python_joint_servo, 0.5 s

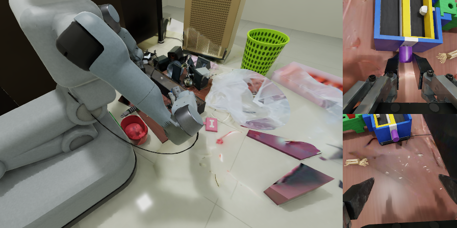R joints -31 53 -40 77 17 -12 -35, 405 -19 81, 11 64 -76, 99 -16 1, 95. L joints -3 -57 118 -44 -74 -27 50, 400 251 39, -16 -57 -80, -97 -5 23, 19. Camera -97 -660 893, 43 53 -74, 77 -63 0
right.servo_j([-0.549, 0.923, -0.698, 1.349, 0.301, -0.215, -0.611])
right.gripper.move(0.095)
left.servo_j([-0.058, -0.993, 2.055, -0.760, -1.291, -0.474, 0.870])
left.gripper.move(0.019)

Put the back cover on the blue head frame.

right.servo_j([-0.635, 0.826, -0.590, 1.399, 0.349, -0.228, -0.568])
left.servo_j([-0.061, -0.991, 2.058, -0.764, -1.289, -0.471, 0.869])
left.gripper.move(0.000)
